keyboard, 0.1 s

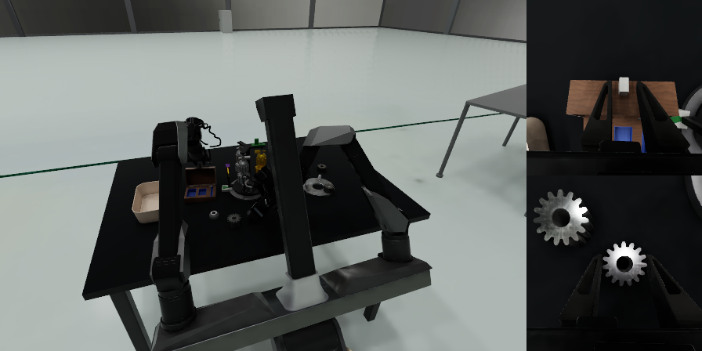R -40 654 788, -55 78 32, 47 -2 88, 42. L -269 575 1022, -6 82 57, 99 0 10, 24. Camera 680, 0 53 85, 100 0 0

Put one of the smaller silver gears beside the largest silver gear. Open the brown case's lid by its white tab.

R> a1 z16 L> r6 s5
